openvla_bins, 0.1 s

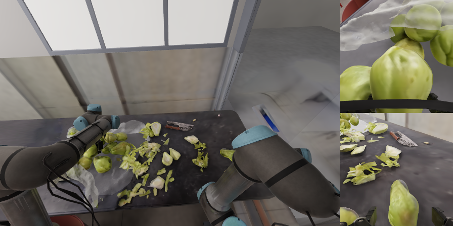R 464 260 946, -60 17 78, 61 -54 58, 87. L -496 247 1000, -16 90 40, -72 -38 58, 81. Camera 974, -1 -70 -71

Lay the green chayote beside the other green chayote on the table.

128 126 126 128 128 128 255 129 127 125 128 128 128 119
